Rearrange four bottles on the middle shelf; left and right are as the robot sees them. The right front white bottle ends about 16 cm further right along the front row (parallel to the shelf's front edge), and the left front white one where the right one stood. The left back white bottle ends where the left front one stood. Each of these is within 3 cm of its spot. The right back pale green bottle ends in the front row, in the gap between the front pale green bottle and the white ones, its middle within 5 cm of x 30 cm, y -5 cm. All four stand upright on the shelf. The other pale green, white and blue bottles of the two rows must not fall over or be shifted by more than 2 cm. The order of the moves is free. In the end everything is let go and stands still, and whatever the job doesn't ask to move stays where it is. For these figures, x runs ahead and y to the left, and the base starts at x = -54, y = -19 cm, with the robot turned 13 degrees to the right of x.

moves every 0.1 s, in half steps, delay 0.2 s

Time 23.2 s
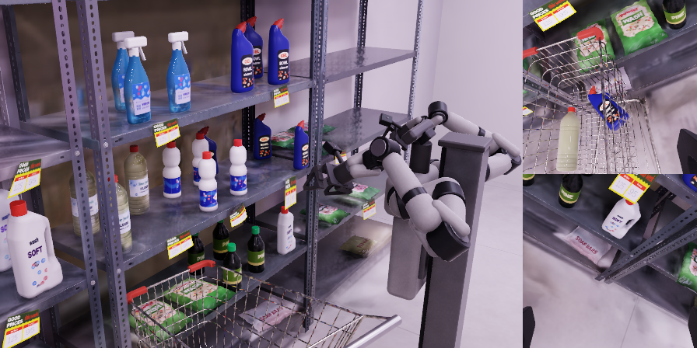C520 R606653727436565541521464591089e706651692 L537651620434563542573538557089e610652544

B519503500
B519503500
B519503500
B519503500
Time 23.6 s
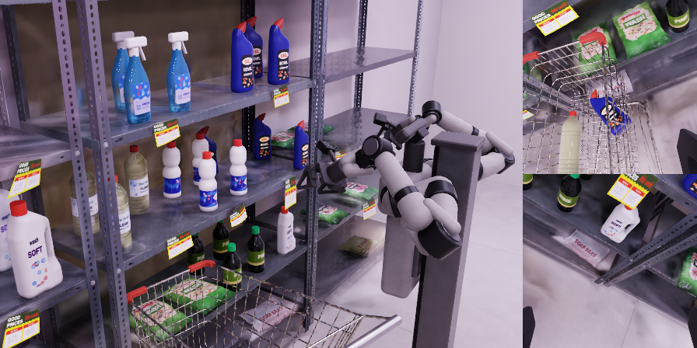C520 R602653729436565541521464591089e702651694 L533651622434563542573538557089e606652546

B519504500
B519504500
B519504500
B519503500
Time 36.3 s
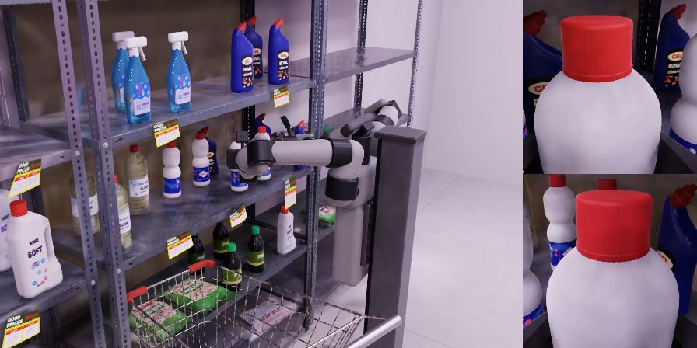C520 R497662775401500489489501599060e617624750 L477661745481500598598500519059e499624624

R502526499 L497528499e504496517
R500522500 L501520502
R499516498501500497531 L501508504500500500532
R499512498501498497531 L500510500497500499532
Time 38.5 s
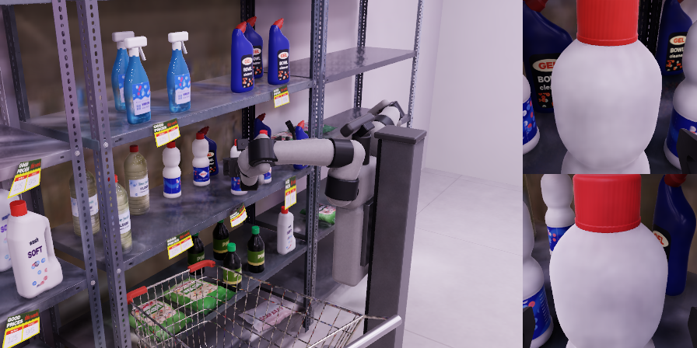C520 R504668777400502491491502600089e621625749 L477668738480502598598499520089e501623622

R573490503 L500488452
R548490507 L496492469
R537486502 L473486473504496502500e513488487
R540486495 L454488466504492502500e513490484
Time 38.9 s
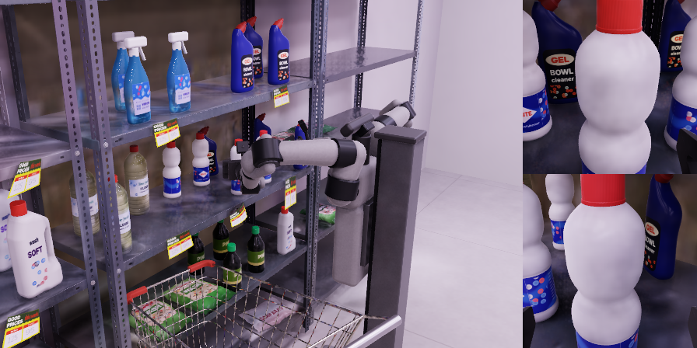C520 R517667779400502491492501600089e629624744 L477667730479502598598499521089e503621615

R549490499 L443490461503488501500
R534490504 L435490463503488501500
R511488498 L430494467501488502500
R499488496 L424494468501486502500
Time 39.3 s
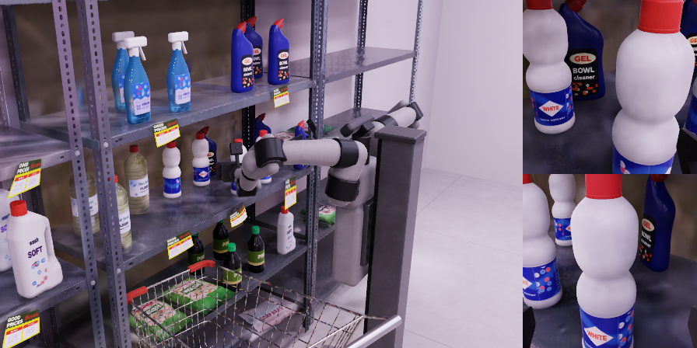C520 R524667780400502491491502600089e634623741 L470666724475501597597499525089e505620612

R498490494 L451496479503490501500
R498492494 L451496479503490501500
R498492494 L439496475503488501500
R499492496 L425494470501484502500
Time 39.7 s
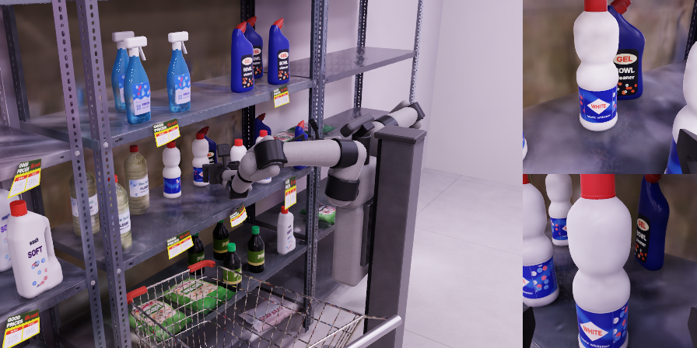C520 R526667781400501492492501600089e635623740 L457666719467501595595500533089e505621610

R498494497 L447496477500488500500
R499496498 L450496482500490500500
L443496482501490502500
L442496481501488502500
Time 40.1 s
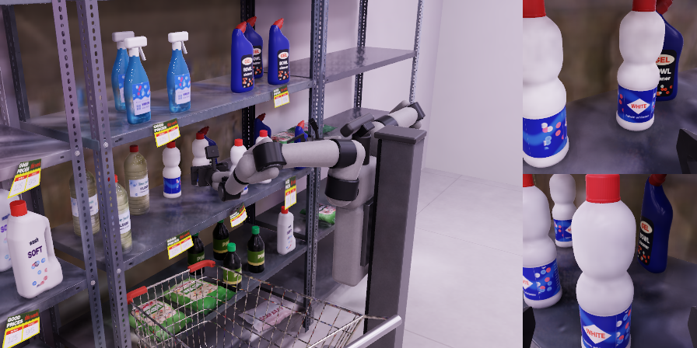C520 R525666780400501491491501600089e636623740 L446666714459501591591500541089e504622610

L458500487502492499500
L472496494502494499500
L475496502
L479496509500496500500
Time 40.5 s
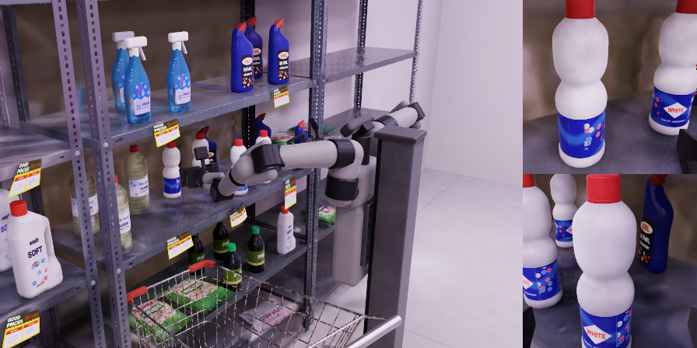C520 R525666780400501491491501600089e636623740 L436666710453500588588500547089e503624610

L482496509
L484496508
L482496505
L484496505501498502500
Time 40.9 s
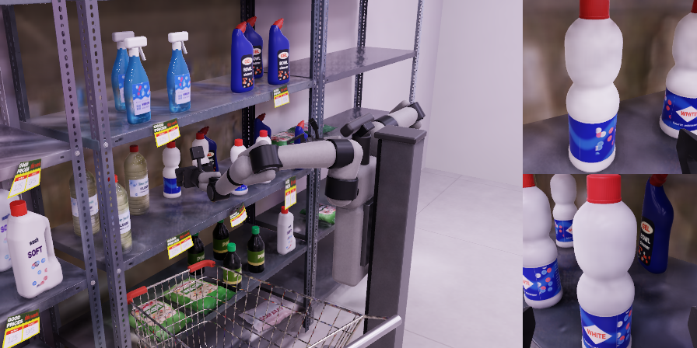C520 R525666780400501491491501600089e636623740 L432666711451501587587500549089e502624612

L487498509
L488496508502498499500
L493496504
L499494503
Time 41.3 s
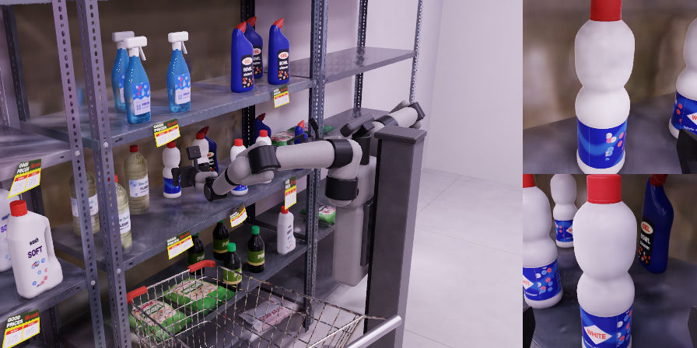C520 R525666780400501491491501600089e636623740 L429666712451500587587500549089e501625613

L499494503
L498494501
L499496503
hold
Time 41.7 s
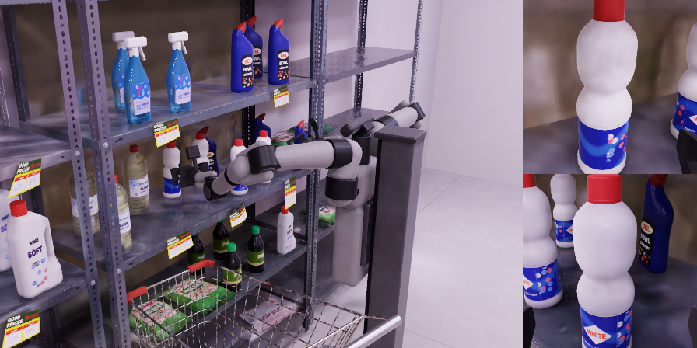C520 R525666780400501491491501600089e636623740 L428666712450501587587500550089e501625614

hold
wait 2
L486500526
L472500552501498502500
L482502550
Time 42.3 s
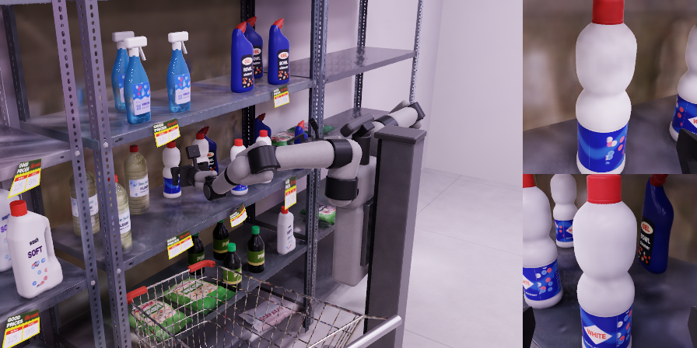C520 R525666780400501490490501600089e636623740 L427665713450500586586500550089e500626615

L485508550
L469506551
L468500554
L478506562
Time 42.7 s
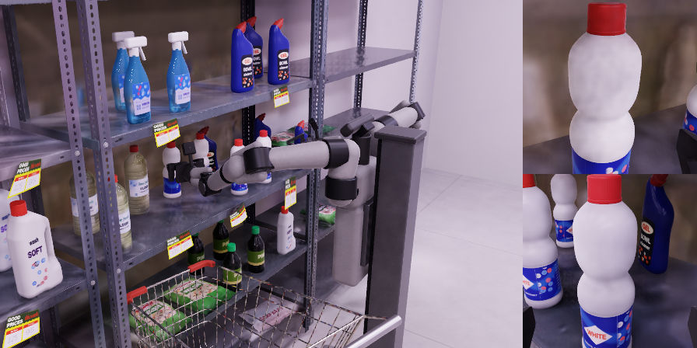C520 R525666780400501490490501600089e635623740 L422665722449499586586500551089e497629623

L476508559498500501500
L487506542
L492506536
L486504533
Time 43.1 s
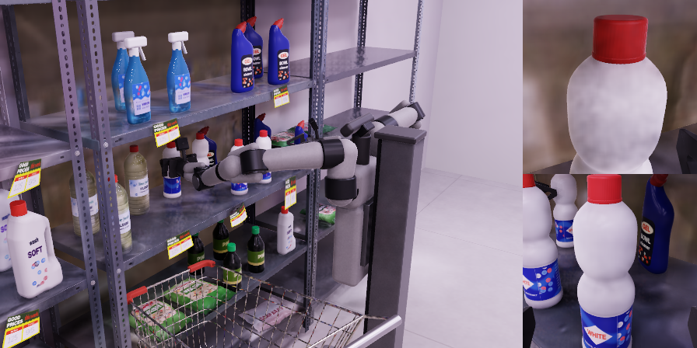C520 R525666780400501490490501600089e635623740 L415664733448499585585501552089e494633633

L490502528
L502506518500504500460
L504506507498504501460
L500504500498502501460
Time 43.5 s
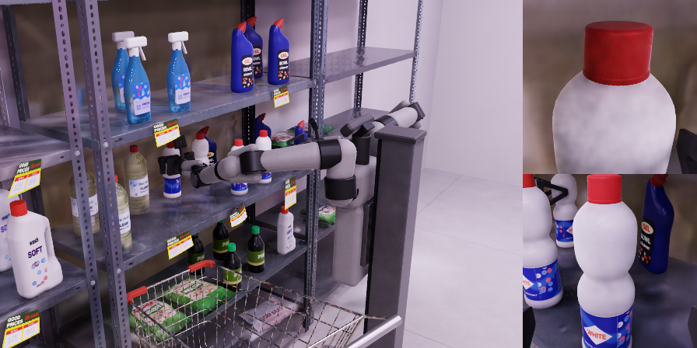C520 R525666780400501490490501600089e635623740 L413664738448499585585500552082e493636638

L499504498498500501460
L498504497498500501460
L498504497498500501460
L498502497498500501460
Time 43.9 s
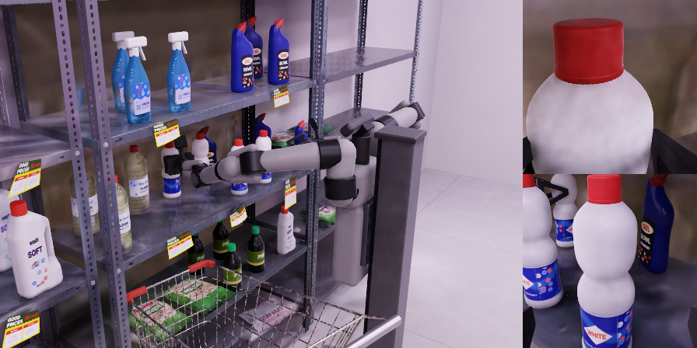C520 R525666780400501490490501600089e635623740 L413665739449499586586500551059e493636639

L499476498
L499450498
L499460496
L498464497
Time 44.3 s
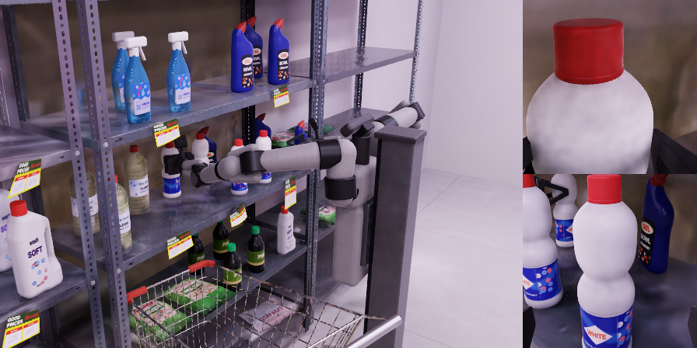C520 R525666780400501490490501600089e635623740 L413665739449499586586501551059e493636639

L501468502507500503490
L503468505507500503490
L503468505507500503490
L502468503505500504490
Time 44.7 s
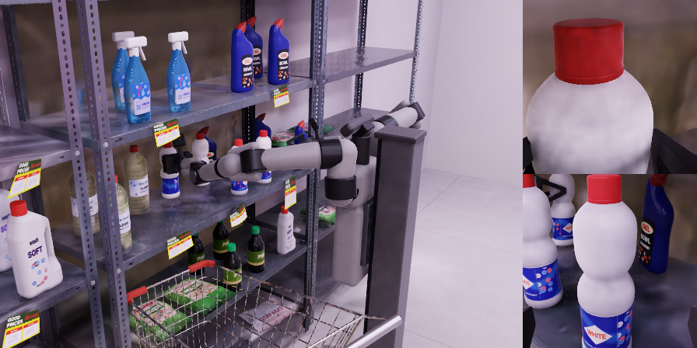C520 R525666780400501490490501600089e635623740 L412664738448503585585501552059e494634638

L502470503505500504490
L499478503
L498488501
L500494500
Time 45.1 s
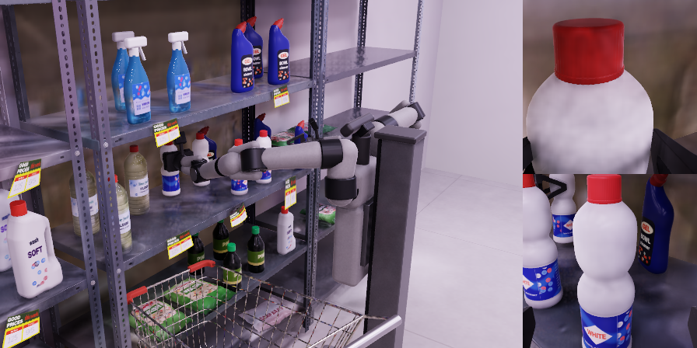C520 R525666780400501490490501600089e635623740 L413661738448501586586501552058e494634638

hold
hold
hold
hold
hold
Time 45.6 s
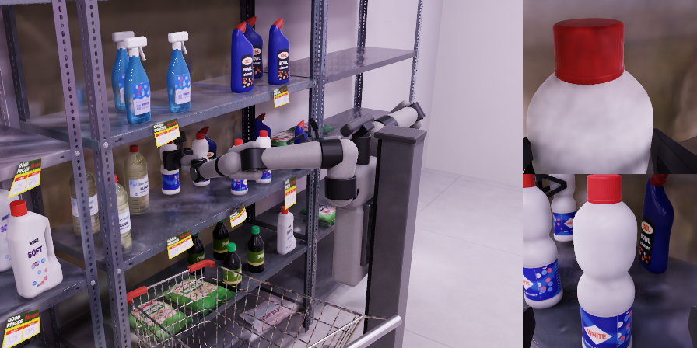C520 R525666780400501490490501600089e635623740 L413660738448501586586501552058e494633638

L523500480
L546500461500504500490
L530502466
L523500459
L536500448500498500490
L550504446497502499490
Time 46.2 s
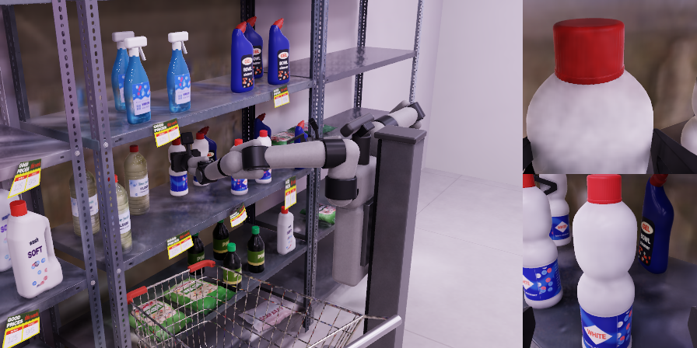C520 R525666780400501491491501600089e635623740 L421660734451500587587500549058e496630630

L529504467
L526498464499500503490
L540498455501502502490
L550504446
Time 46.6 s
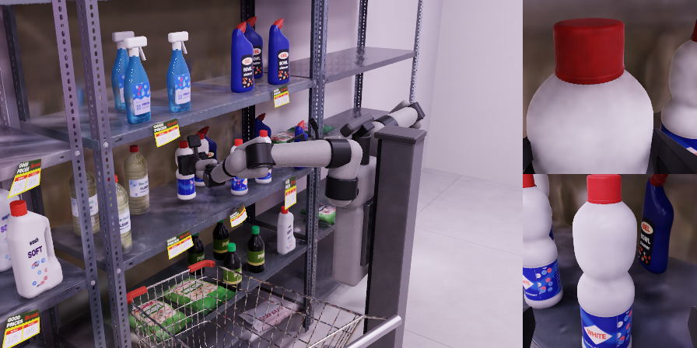C520 R525666780400501491491501600089e636623740 L429660726452501588588499548058e499625621

L529504464
L529500464499502503490
L542500458
L547506451
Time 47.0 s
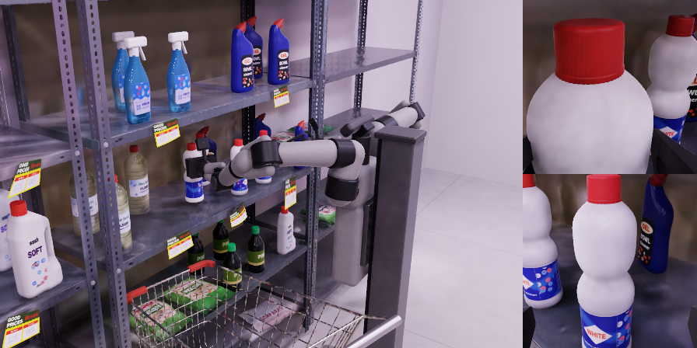C520 R525666780400501491491501600089e636623740 L437660719454501589589499546058e503622614

L529504467497500499490
L521504474
L524512477498502501490
L519518474
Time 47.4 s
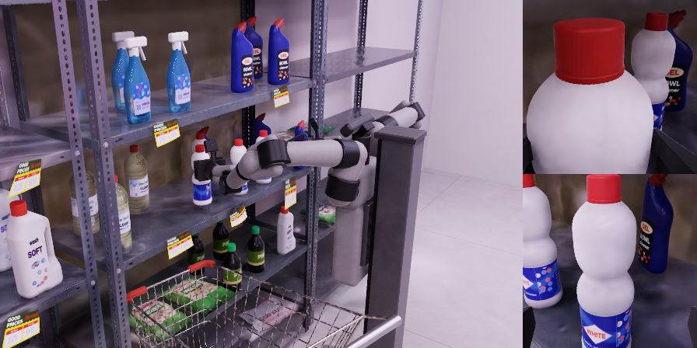C520 R526666780400501491491501600089e636623740 L446660711455500589589499545058e508619607

L518516481
L510506489
L504512495
L501520497
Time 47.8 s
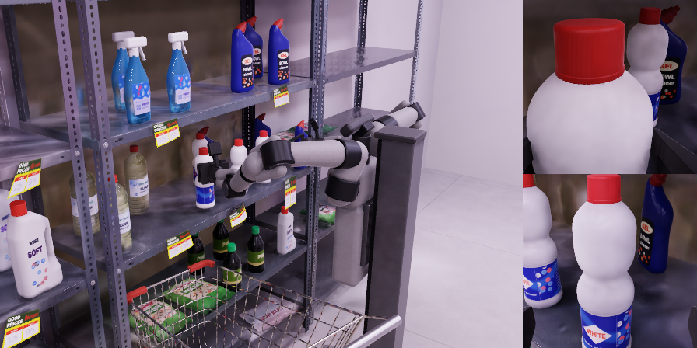C520 R526666780400501491491501600089e636623740 L449661708456500590590499544058e510619604

L502528499
L504532499
L504530499
L502524499
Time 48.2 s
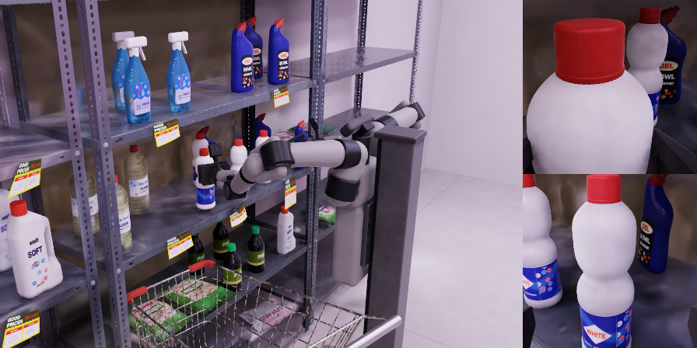C520 R526666780400501491491501600089e636623740 L449662707455499590590499545058e510619604

L502520499497502499532
L502516499497502499532
L502514499497500499528
L502528499493500497508
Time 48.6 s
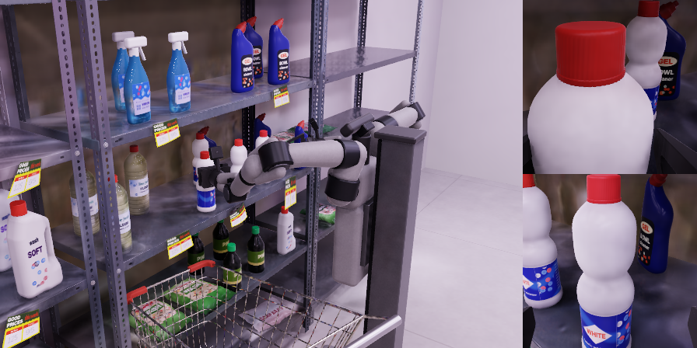C520 R526666780400501491491501600089e636623740 L449663707456498590590499544072e509620604

L503532498493502497500
L503532498493502497500
L503524501495500496500
L503518501
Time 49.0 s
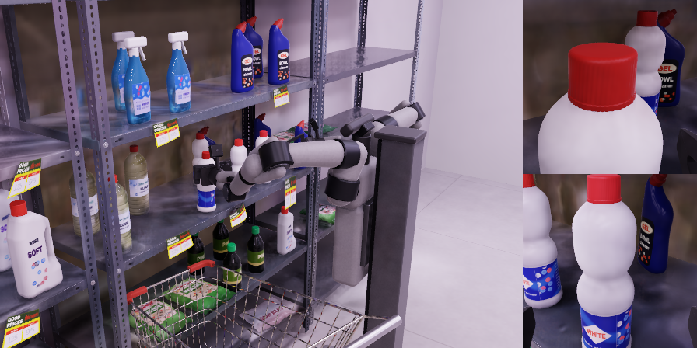C520 R526666780400501491491501600089e636623740 L449662707456497590590501544089e509620604

L502514499
L501510497
L502506499
hold
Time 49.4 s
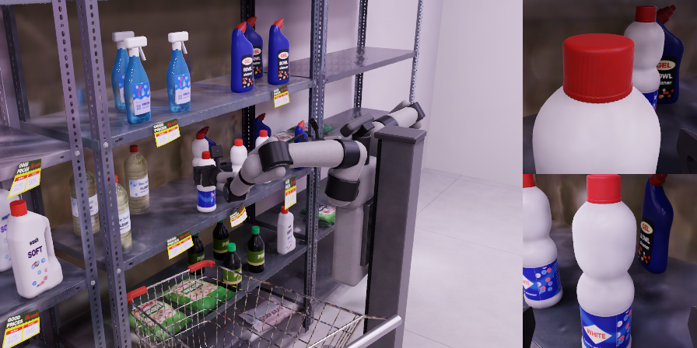C520 R526666780400501491491501600089e636623740 L450663707456498590590500544089e509620605

hold
hold
L513502472
L524502446
L519500449
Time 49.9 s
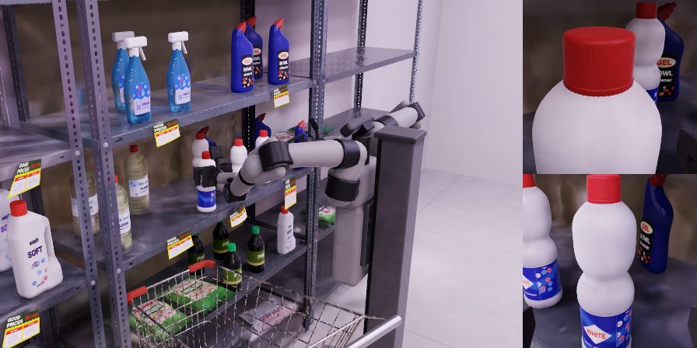C520 R526666780400501491491501600089e636623740 L450664707456499590590500544089e509620604

L514484452
L523488447
L493496438504494502500
L461496440504486502500e516516463
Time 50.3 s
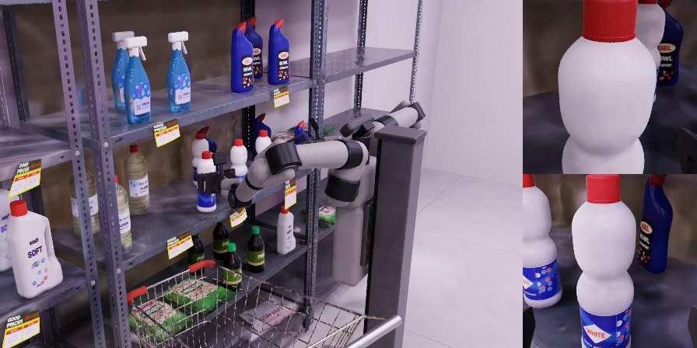C520 R526666780400501491491501600089e636623739 L454667696456501590590500544089e514619597

L470496465503490501500e507516474
L458510468499488498500
L443516471499486498500
L430510469500482500500
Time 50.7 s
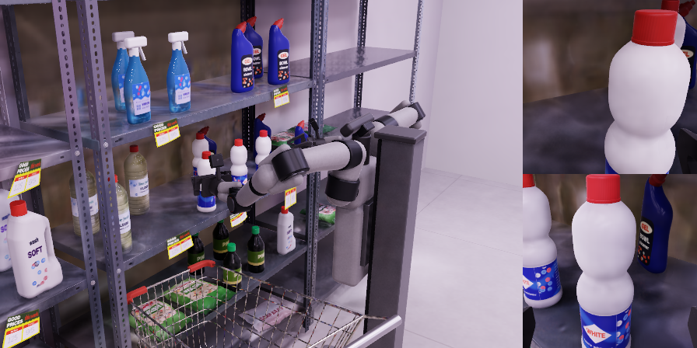C520 R526666780400501491491501600089e636623739 L449665687450499587587500550089e518621591

L460502486503488501500
L458504491503488501500
L437502488503484501500
L424502486501482502500
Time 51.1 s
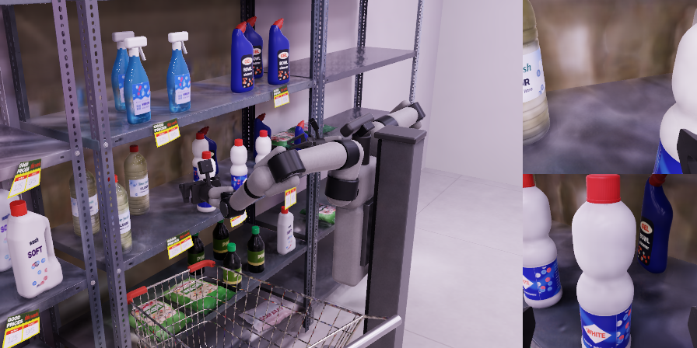C520 R526666780400501491491501600089e636623739 L440669682442501582582501558089e515622592

L457502492501488502500
L457504497502488499500
L443502497502486499500
L437500496503486501500
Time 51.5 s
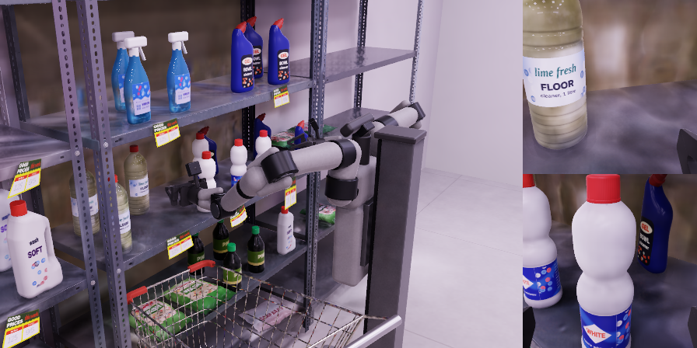C520 R526666780400501491491501600089e636623739 L427670679434500575575501566089e510624596

L455508496502488499500
L464508504502492499500
L469500508500494500500
L474498508
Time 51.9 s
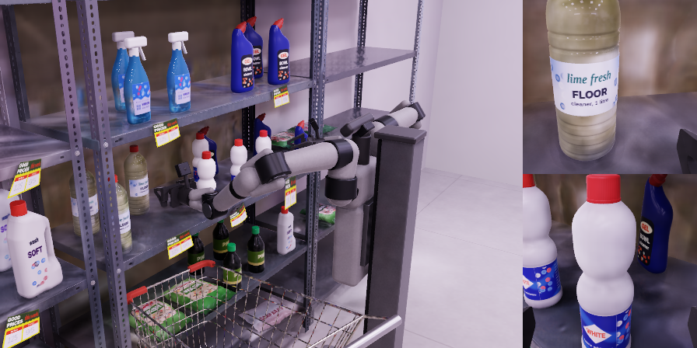C520 R526666780400501491491501600089e636623740 L417671678428499569569500572089e506627600

L478498507502496499500
L483500507
L486500507500498500500
L484500505
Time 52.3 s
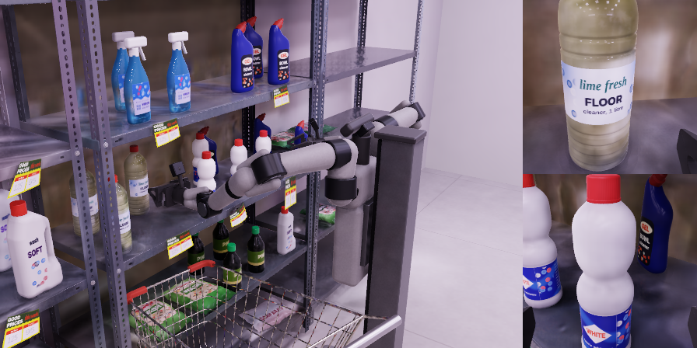C520 R526666780400501491491501600089e636623740 L412671679426500567567500574089e504628603

L483498507502496499500
L486498504
L493498504e497496514
L496498501e499494513
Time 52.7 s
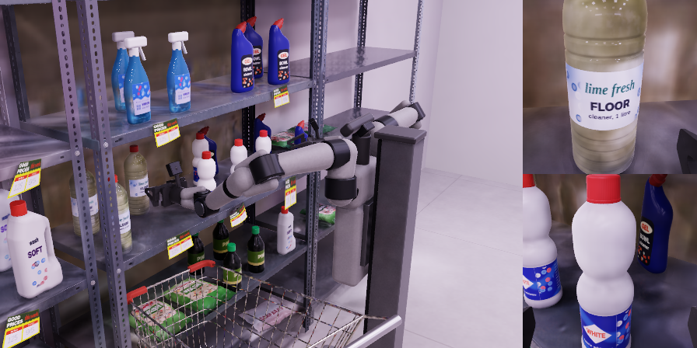C520 R526666780400501491491501600089e636623740 L409671680425500566566500575089e503629604

L501496504
L500484507
L501486504
L499490503
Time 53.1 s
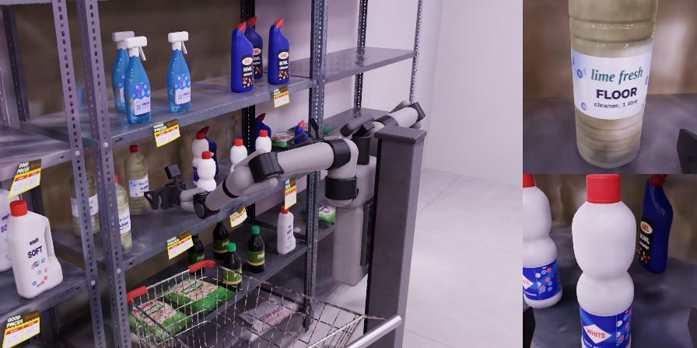C520 R526666780400501491491501600089e636623740 L409674679423503564564500577089e502628606

L499494503
L498494501
L501496502
hold
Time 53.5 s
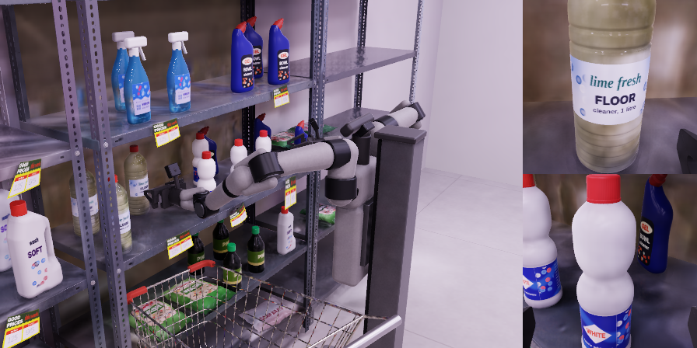C520 R526666780400501491491501600089e636623740 L409673680424501565565500576089e502628606

hold
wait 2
L479500523
L460500545501498502500
L463504550
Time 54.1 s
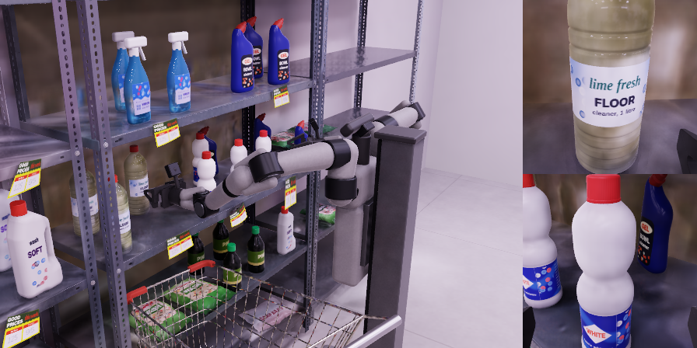C520 R526666780400501491491501600089e636623740 L408672680423500564564500577089e502629607

L464522547497498495500
L452520543495498496500
L462512537
L472514537
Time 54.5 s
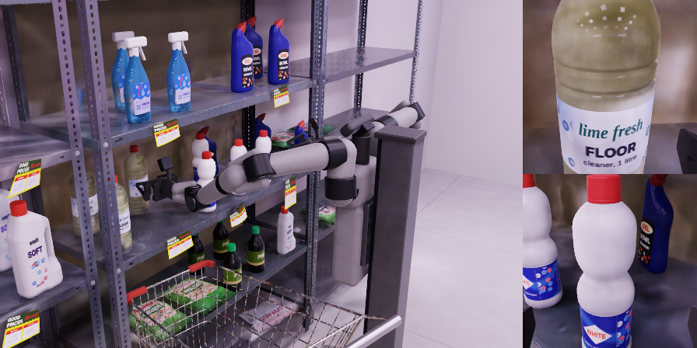C520 R526666780400501491491501600089e636623740 L400669688423498563563500577089e497631614

L464516533
L462516534
L472516530
L483516521
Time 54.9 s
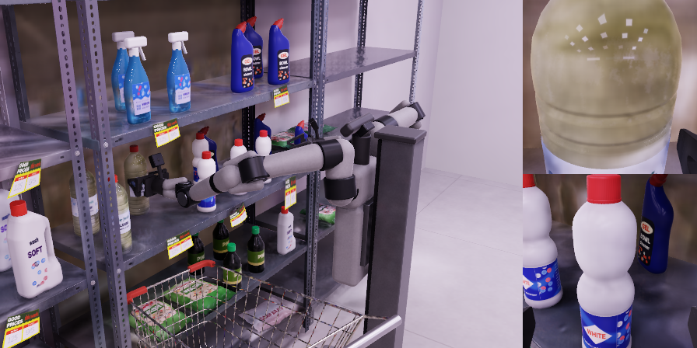C520 R526666780400501491491501600089e636623740 L391669696423497563563501577089e494636623

L492516510498500497460
L498512504498500497460
L498512497498500497460
L499512496498500497460
